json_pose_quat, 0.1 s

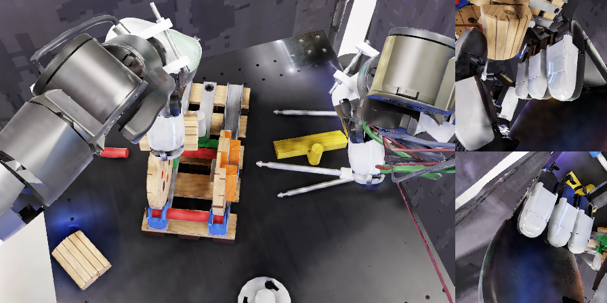R 408 -173 109, -34 35 -87, -81 36 46, 11, tips 33 87 68, 33 51 74, 25 75 6, 39 75 -6, 52 74 -22. L 506 46 168, -23 -19 -95, 95 -26 -18, 46, tips 22 -103 71, 21 -32 74, 23 -72 9, 39 -70 -3, 56 -67 -12. Camera 171 74 698, 47 -14 -87, -29 -96 0
{"right": {"position": [0.408, -0.173, 0.109], "rotation": [0.054, 0.512, -0.822, -0.245], "gripper": 0.011, "thumb": [0.033, 0.087, 0.068], "index": [0.033, 0.051, 0.074], "middle": [0.025, 0.075, 0.006], "ring": [0.039, 0.075, -0.006], "little": [0.052, 0.074, -0.022]}, "left": {"position": [0.506, 0.046, 0.168], "rotation": [0.005, 0.780, 0.607, -0.152], "gripper": 0.046, "thumb": [0.022, -0.103, 0.071], "index": [0.021, -0.032, 0.074], "middle": [0.023, -0.072, 0.009], "ring": [0.039, -0.070, -0.003], "little": [0.056, -0.067, -0.012]}}

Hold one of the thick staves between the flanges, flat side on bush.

{"right": {"gripper": 0.000, "thumb": [0.033, 0.088, 0.068]}, "left": {"position": [0.506, 0.033, 0.168], "rotation": [-0.001, 0.794, 0.587, -0.161], "gripper": 0.000, "thumb": [0.022, -0.104, 0.071], "index": [0.021, -0.031, 0.074]}}
